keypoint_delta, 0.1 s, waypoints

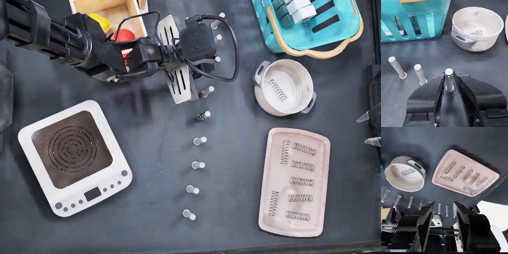R 440 540 60, -44 88 -15, 32 0 -95, 32. L 194 650 199, 87 43 22, 24 0 -97, 10. Camera 715, 22 97 10, 98 -22 0

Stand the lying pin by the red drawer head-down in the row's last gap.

R500500500499500504502500495 L499503497497501508502501489
